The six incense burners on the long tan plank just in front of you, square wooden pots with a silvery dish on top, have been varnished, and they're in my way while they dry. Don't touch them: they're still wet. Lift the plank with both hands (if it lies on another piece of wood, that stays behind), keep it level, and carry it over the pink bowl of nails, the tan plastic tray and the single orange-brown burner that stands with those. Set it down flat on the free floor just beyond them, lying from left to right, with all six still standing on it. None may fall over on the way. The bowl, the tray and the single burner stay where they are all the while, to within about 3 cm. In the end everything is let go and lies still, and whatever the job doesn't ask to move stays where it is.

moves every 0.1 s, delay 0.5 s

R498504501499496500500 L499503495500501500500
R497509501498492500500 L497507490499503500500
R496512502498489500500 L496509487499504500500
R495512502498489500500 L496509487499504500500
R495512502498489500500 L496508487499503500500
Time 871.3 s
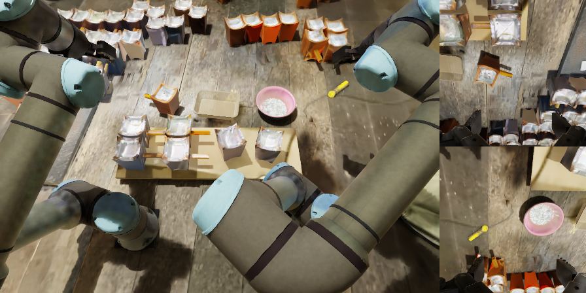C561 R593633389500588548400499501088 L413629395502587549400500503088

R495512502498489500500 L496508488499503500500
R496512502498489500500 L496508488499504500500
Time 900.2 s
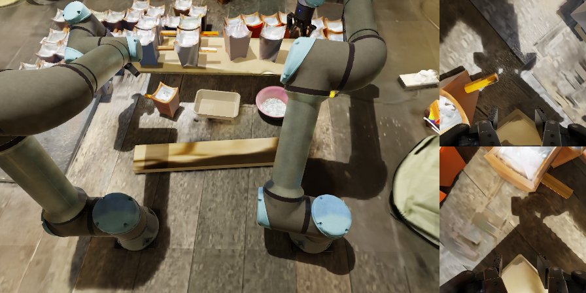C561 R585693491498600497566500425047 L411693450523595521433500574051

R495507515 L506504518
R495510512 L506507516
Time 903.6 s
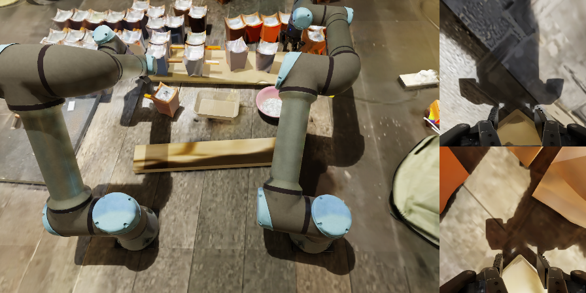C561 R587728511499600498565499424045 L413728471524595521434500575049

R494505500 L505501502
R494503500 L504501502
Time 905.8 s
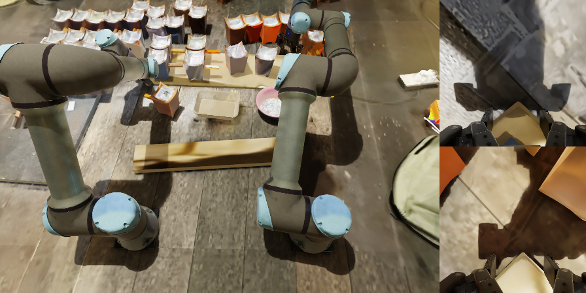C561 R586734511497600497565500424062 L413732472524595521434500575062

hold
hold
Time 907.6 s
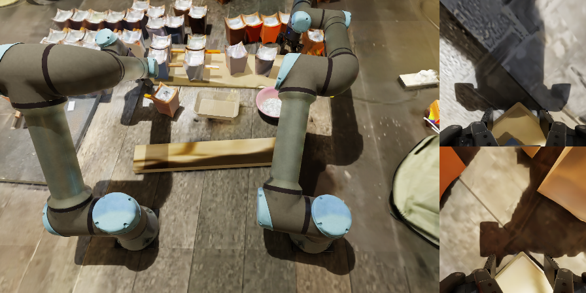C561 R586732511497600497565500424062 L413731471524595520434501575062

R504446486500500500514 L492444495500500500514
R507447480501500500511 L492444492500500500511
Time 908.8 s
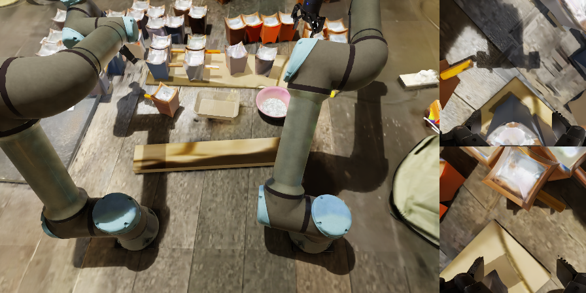C561 R593688493497600497565500424088 L406687464524595520435500576088

L499498500
L499498500
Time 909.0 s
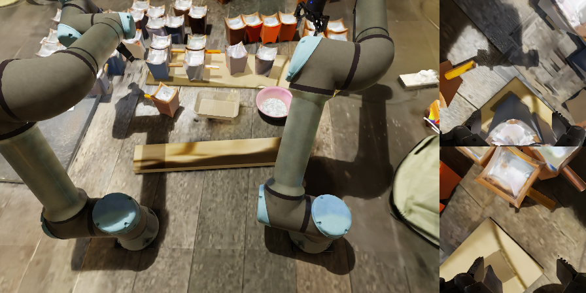C561 R594684490497600497565500424088 L405684463524595520435500576088

hold
hold
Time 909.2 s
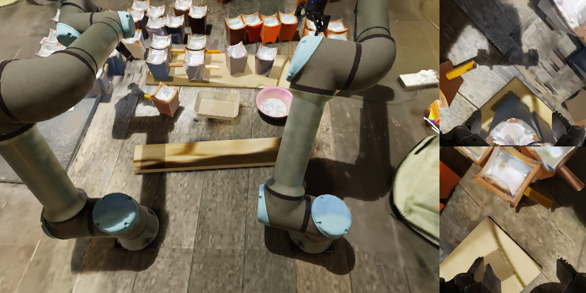C561 R594684490497600497565500424088 L405684463524595521435500576088

hold
hold
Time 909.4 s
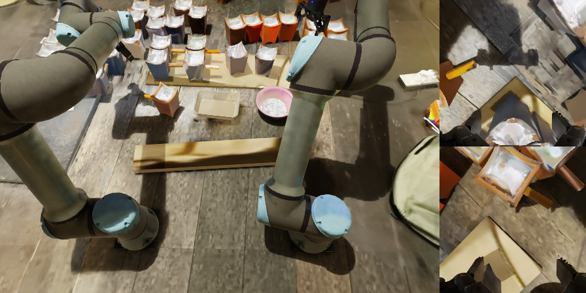C561 R594684490497600497565500424088 L405683463524595521435500576088

hold
hold
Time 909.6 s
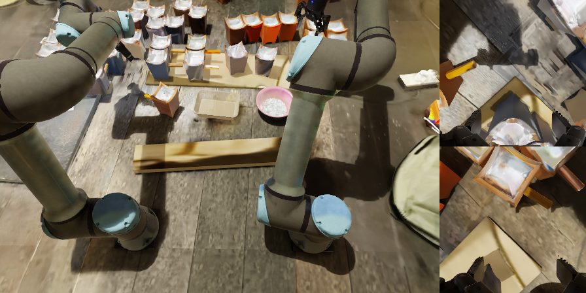C561 R594684490497600498565500424088 L405683463524595521435500576088

hold
hold
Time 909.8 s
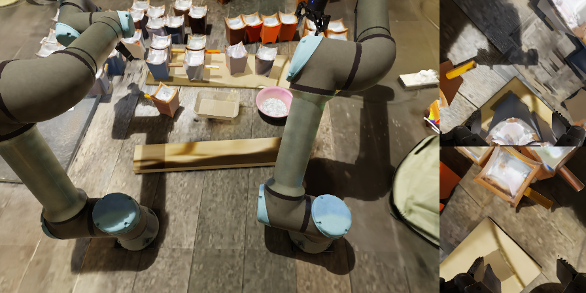C561 R594684490497600498565500424088 L405683463524595521435500576088

hold
hold
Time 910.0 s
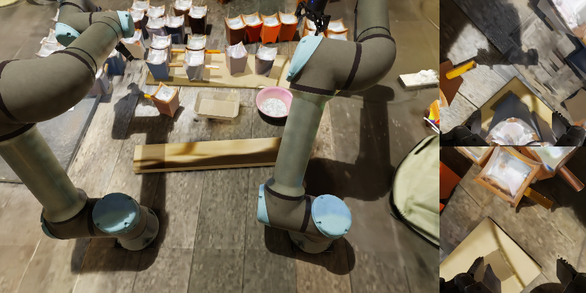C561 R594684490497600498565500424088 L405683463524595521434500576088

hold
hold
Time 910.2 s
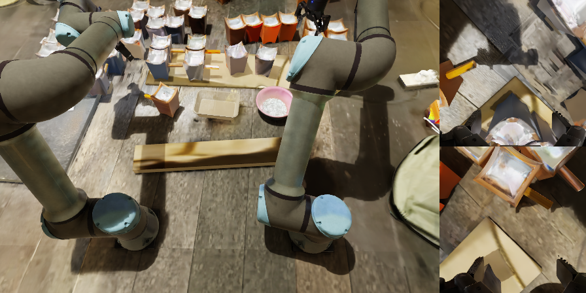C561 R594684490497600498565500424088 L405683463524595521434500576088

done
